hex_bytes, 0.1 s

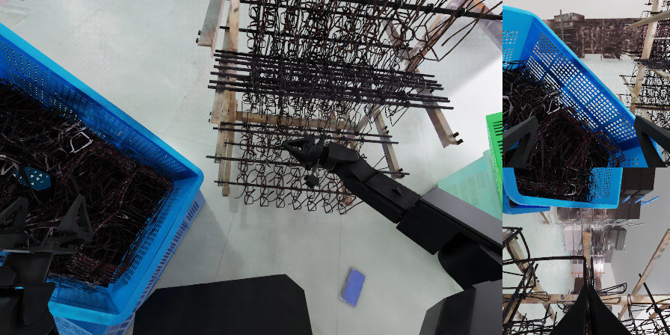R 137 470 333, -96 -1 30, 1 -100 0, 2. L -350 405 126, -7 -2 100, 100 -1 7, 99. Camera 1137, 7 88 47, 100 -8 0

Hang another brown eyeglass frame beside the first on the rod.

8007928048127FC81AFFF800800800800800800019
